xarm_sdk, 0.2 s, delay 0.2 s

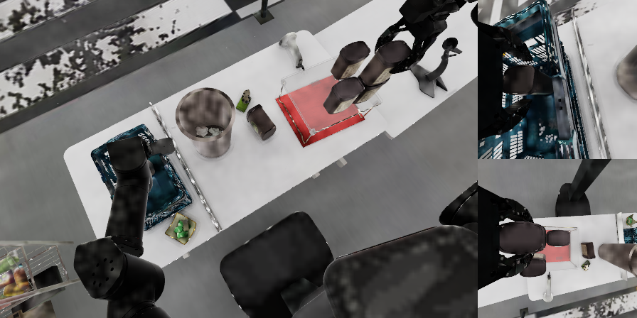R 397 -535 319, 3 25 -97, 99 -13 -1, 65. L 625 287 77, 25 20 -95, -95 23 -21, 96. Camera 208 104 956, 25 -16 -95, -54 -84 0
right.set_servo_cartesian([397.0, -535.3, 319.4, -179.6, -14.8, 82.3])
right.set_gripper_position(573)
left.set_servo_cartesian([624.9, 286.8, 76.8, -167.7, 14.7, -100.5])
left.set_gripper_position(848)

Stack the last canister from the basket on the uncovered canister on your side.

right.set_servo_cartesian([397.5, -535.7, 319.2, -180.0, -14.6, 82.4])
right.set_gripper_position(714)
left.set_servo_cartesian([624.6, 288.8, 73.4, -168.3, 14.9, -100.1])
left.set_gripper_position(438)
